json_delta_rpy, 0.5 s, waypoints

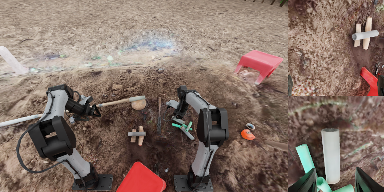R 392 -245 94, 10 -2 -99, 83 -55 10, 46. L 298 302 201, 7 -50 -86, -3 -86 50, 96. Camera -90 8 835, 66 -1 -75, 1 -100 2

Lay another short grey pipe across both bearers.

{"right": {"position": {"x": 5.2, "y": -10.9, "z": -12.2}, "rotation": {"roll": 0.6, "pitch": -0.4, "yaw": 0.6}}, "left": {"position": {"x": 0.8, "y": 0.6, "z": 0.3}, "rotation": {"roll": 0.3, "pitch": 0.1, "yaw": -0.2}}}
